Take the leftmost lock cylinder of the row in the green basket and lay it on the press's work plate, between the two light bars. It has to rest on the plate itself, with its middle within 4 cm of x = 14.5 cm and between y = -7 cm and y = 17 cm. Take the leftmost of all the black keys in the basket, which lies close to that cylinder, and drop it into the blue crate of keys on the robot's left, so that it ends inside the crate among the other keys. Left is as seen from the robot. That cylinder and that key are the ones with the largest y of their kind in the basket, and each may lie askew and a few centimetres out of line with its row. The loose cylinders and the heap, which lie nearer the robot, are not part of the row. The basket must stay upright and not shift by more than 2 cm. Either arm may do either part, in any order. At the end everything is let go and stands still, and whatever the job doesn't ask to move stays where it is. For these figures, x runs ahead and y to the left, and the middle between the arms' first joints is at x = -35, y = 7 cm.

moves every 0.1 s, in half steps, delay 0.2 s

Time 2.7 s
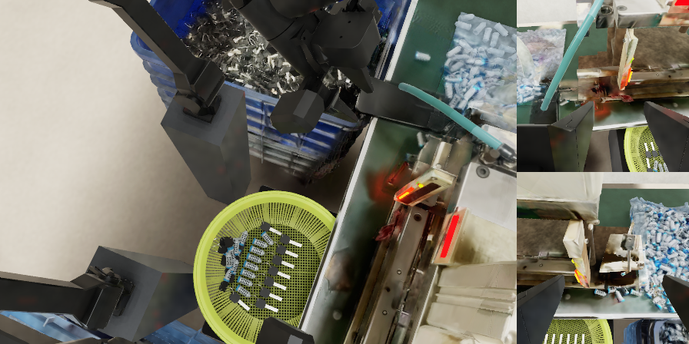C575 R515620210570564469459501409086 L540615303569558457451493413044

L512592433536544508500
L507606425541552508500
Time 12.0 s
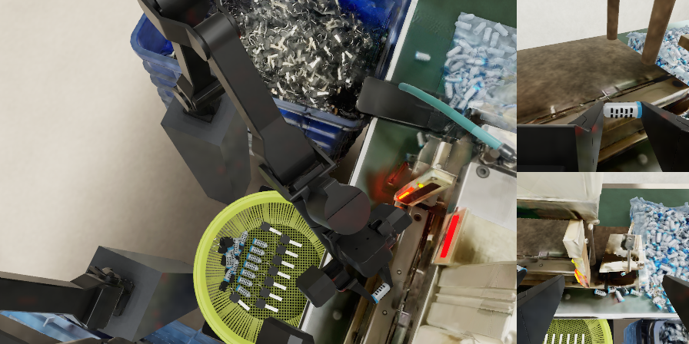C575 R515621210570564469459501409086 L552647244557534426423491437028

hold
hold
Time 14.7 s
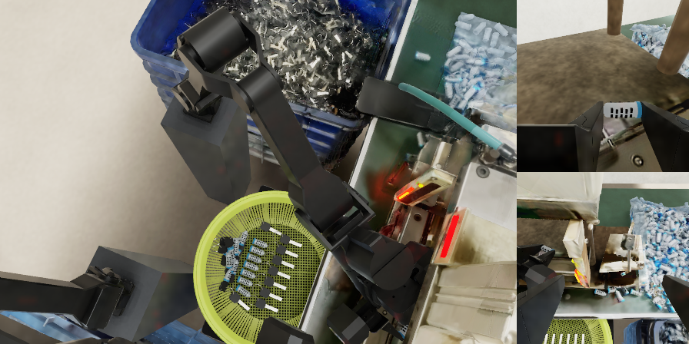C575 R515621210570564469459501409086 L563654230556539427424491436028

L500502500501500502518
L500502500503500503518
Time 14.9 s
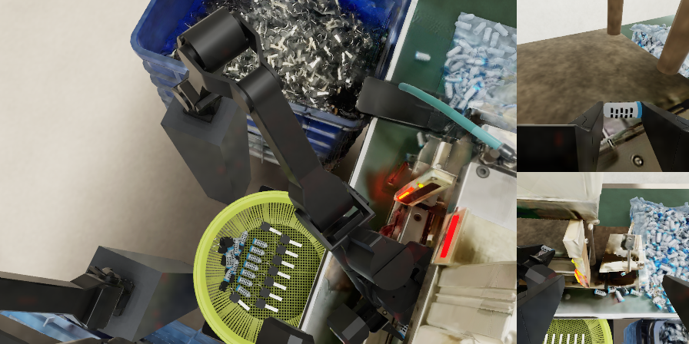C575 R515621210570564469459501409086 L563654230556539427424491436028

L500500500503500501518
hold
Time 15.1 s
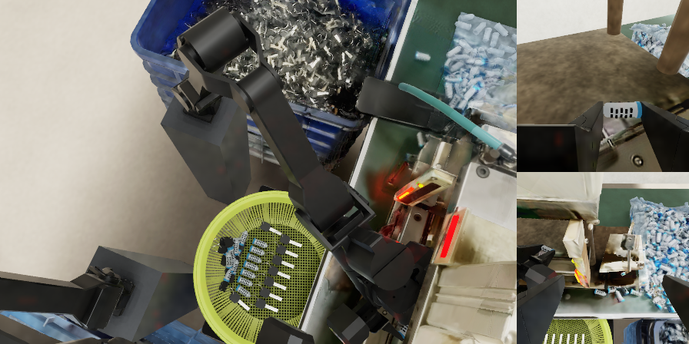C575 R515621210570564469459501409086 L563654230555540427423490437045

L493496509497500497500
L487490515493500494500
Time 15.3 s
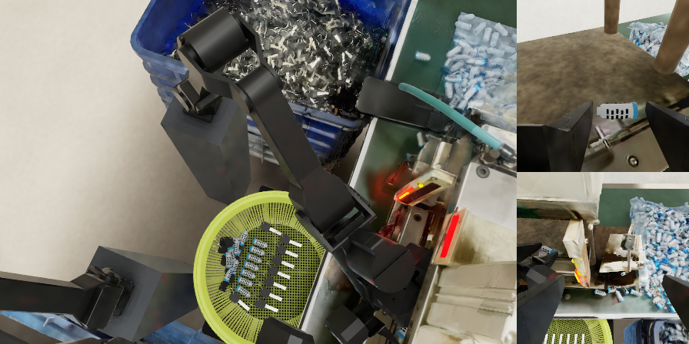C575 R515621210570564469459501409086 L563654230555540427423491437046

L467474530490500491500
L452458541489500490500
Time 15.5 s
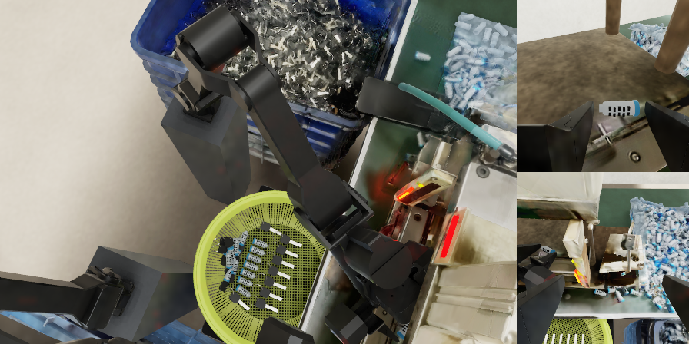C575 R515621210570564469459501409086 L562654232556538427423491436046

L440440552500500500473
L431434561515500513473
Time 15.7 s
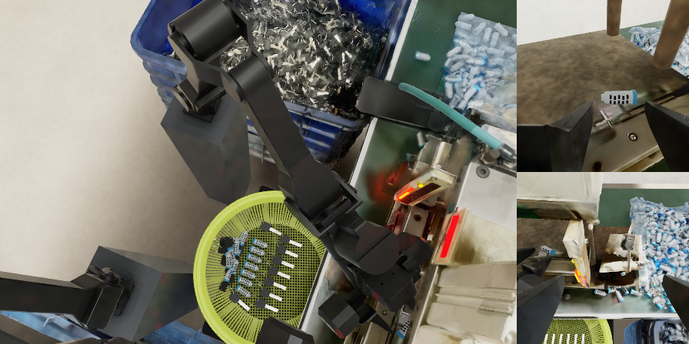C575 R515621210570564469459501409086 L558650236558534426423491436046

L428434564524502520487
L428436564525502522508
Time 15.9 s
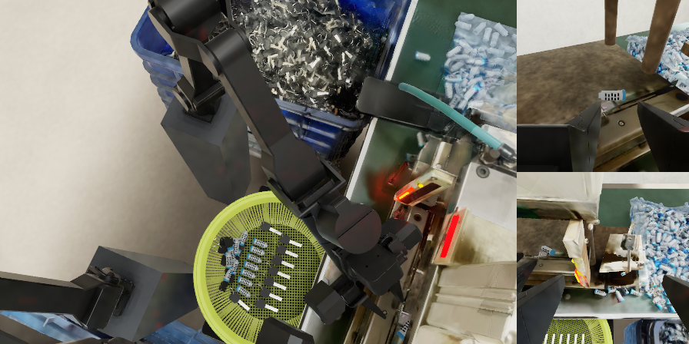C575 R515621210570564469459501409086 L551644242556540428424491436010

L455456537514500511500
L484482514
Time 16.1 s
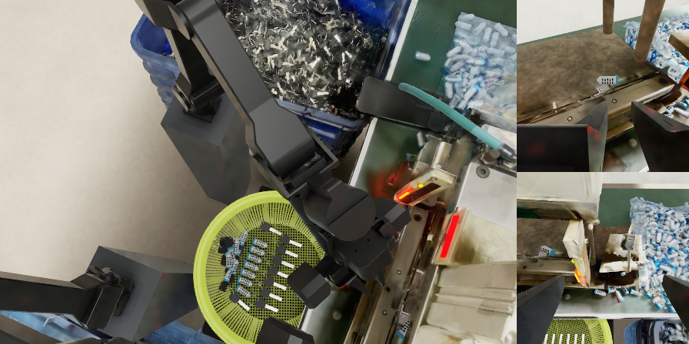C575 R515621210570564469459501409086 L544638248553550431424491436019

L499494498
L500494500
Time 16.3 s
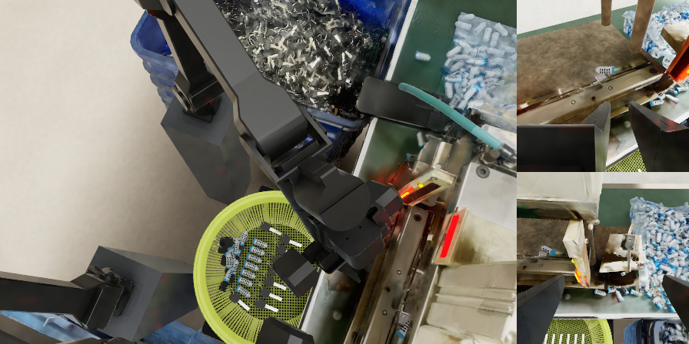C575 R515621210570564469459501409086 L542636250553552433425491435017

L499494498
L499494498
